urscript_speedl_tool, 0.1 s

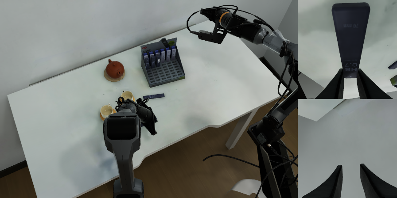R 271 786 921, -11 49 86, -96 -27 4, 26. L 22 1069 584, 42 86 28, -38 -12 92, 17. Camera 1123, 0 84 54, 100 0 0

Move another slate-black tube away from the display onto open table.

speedl(in_tool([0.000, 0.000, 0.000, 0.00, 0.00, 0.00]), a=5) # right
rq_move(191) # right
speedl(in_tool([0.012, -0.001, 0.023, -0.17, 0.01, -0.72]), a=5) # left
rq_move(250) # left
